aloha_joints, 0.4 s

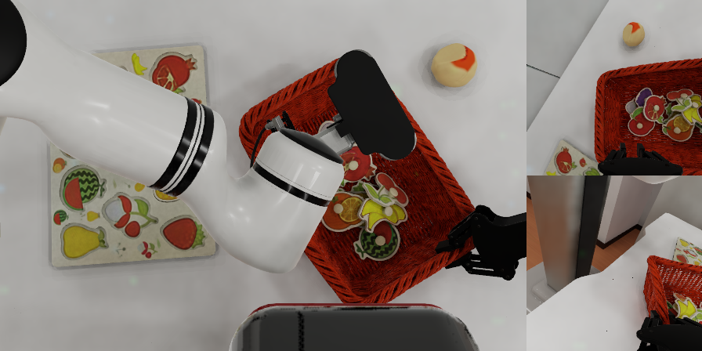R joints 15 76 -125 -72 -65 -73 40, 174 -174 80, -20 72 -67, 81 51 31, 14. L joints -96 -92 -16 -101 -65 63 122, 294 17 124, 29 2 -96, -84 -47 -27, 21. Camera 139 39 851, 17 2 -99, 1 -100 -2
[-1.671, -1.614, -0.276, -1.768, -1.133, 1.105, 2.135, 0.33, 0.265, 1.321, -2.188, -1.262, -1.129, -1.277, 0.703, 0.23]

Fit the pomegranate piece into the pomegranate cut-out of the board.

[-1.728, -1.681, -0.236, -1.723, -1.108, 1.037, 2.369, 0.32, 0.265, 1.321, -2.188, -1.262, -1.129, -1.277, 0.703, 0.16]
